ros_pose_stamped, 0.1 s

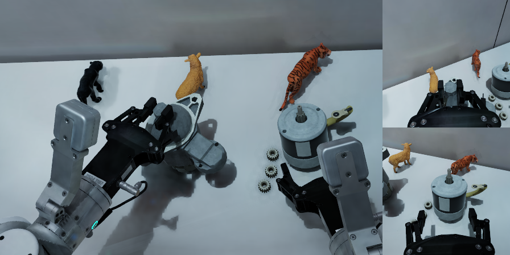R 571 -199 78, 85 32 -42, 36 -93 0, 70. L 607 5 165, 89 -40 -22, -41 -91 0, 21. Camera 299 -208 735, 43 25 -87, 11 -97 -22
right_pose: {position: {x: 0.5714, y: -0.1991, z: 0.0783}, orientation: {x: -0.828, y: -0.152, z: -0.531, w: 0.098}}
right_gripper: {position: 0.0704}
left_pose: {position: {x: 0.6070, y: 0.0054, z: 0.1655}, orientation: {x: 0.765, y: -0.164, z: 0.609, w: 0.131}}
left_gripper: {position: 0.0206}

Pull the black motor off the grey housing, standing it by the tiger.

right_pose: {position: {x: 0.5804, y: -0.2012, z: 0.0805}, orientation: {x: -0.826, y: -0.146, z: -0.536, w: 0.093}}
right_gripper: {position: 0.0709}
left_pose: {position: {x: 0.6068, y: 0.0061, z: 0.1721}, orientation: {x: 0.766, y: -0.163, z: 0.608, w: 0.131}}
left_gripper: {position: 0.0000}
